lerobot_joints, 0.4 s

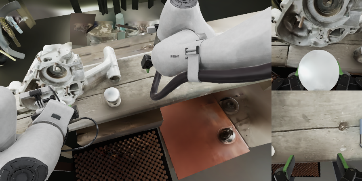R joints 10 23 3 -115 1 143 21, 615 -208 121, 8 5 -100, -13 -99 -6, 91. L joints 11 6 -22 -138 108 171 -114, 545 198 173, 64 0 -77, 1 -100 0, 70. Camera 255 29 759, 42 -16 -89, -35 -94 0
{"right_j1.pos": 9.7, "right_j2.pos": 23.2, "right_j3.pos": 3.2, "right_j4.pos": -114.6, "right_j5.pos": 0.6, "right_j6.pos": 143.3, "right_j7.pos": 21.4, "right_grip.pos": 100, "left_j1.pos": 11.2, "left_j2.pos": 5.8, "left_j3.pos": -21.8, "left_j4.pos": -137.7, "left_j5.pos": 108.4, "left_j6.pos": 171.0, "left_j7.pos": -113.6, "left_grip.pos": 77}

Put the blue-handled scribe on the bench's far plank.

{"right_j1.pos": 0.8, "right_j2.pos": 22.4, "right_j3.pos": 1.0, "right_j4.pos": -112.6, "right_j5.pos": 1.2, "right_j6.pos": 136.2, "right_j7.pos": 3.7, "right_grip.pos": 100, "left_j1.pos": 11.2, "left_j2.pos": 5.8, "left_j3.pos": -21.8, "left_j4.pos": -137.7, "left_j5.pos": 108.4, "left_j6.pos": 171.0, "left_j7.pos": -113.6, "left_grip.pos": 33}
